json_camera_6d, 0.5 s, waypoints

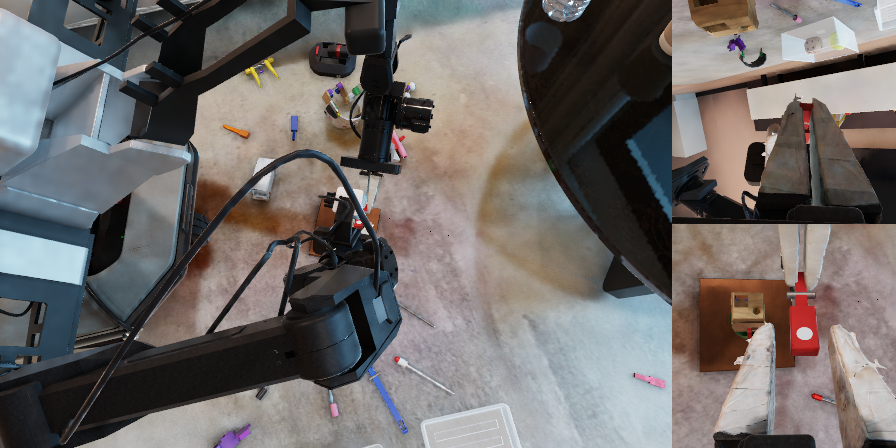R 40 4 827, 30 -44 85, 95 17 -25, 30. L 59 -40 863, -13 97 22, 95 18 -25, 7. Camera 987, 0 -33 -94
{"right": {"position": [0.040, 0.004, 0.827], "rotation": [0.039, -0.883, -0.468, 0.952, 0.175, -0.250], "gripper": 0.030}, "left": {"position": [0.059, -0.040, 0.863], "rotation": [0.283, -0.173, 0.943, 0.951, 0.182, -0.252], "gripper": 0.007}}

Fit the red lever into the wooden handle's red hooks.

{"right": {"position": [0.042, 0.000, 0.834], "rotation": [0.044, -0.886, -0.462, 0.950, 0.180, -0.254], "gripper": 0.000}, "left": {"position": [0.059, -0.040, 0.863], "rotation": [0.283, -0.173, 0.943, 0.951, 0.181, -0.252], "gripper": 0.000}}
